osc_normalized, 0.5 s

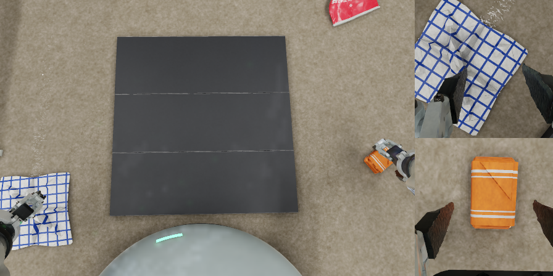R 303 -529 37, 17 -26 -95, -85 -53 0, 82. L 281 360 111, 33 23 -91, 56 -83 0, 58. Camera 287 -38 732, 17 -3 -99, -9 -100 2

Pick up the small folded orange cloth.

[0.001, 0.000, -0.093, -0.001, -0.002, -0.012, 0.42, 0.000, 0.000, 0.000, 0.000, 0.000, 0.000, -0.18]
